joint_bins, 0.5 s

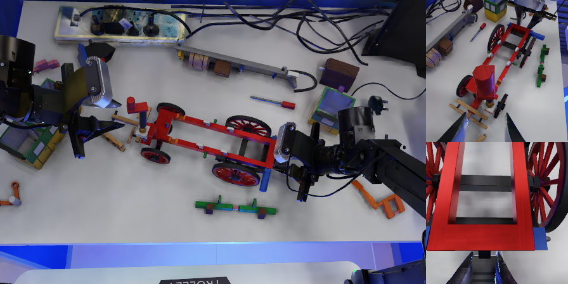R joints 1 89 39 -20 -42 -65, 280 -186 43, 22 67 -71, 95 -30 0, 22. L joints -8 85 70 -48 49 59, 316 128 203, 16 -79 -59, -98 -20 1, 36. Camera -4 10 856, 38 -7 -92, -4 -100 6

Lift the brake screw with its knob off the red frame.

128 128 128 128 128 128 0 121 131 120 147 127 120 106
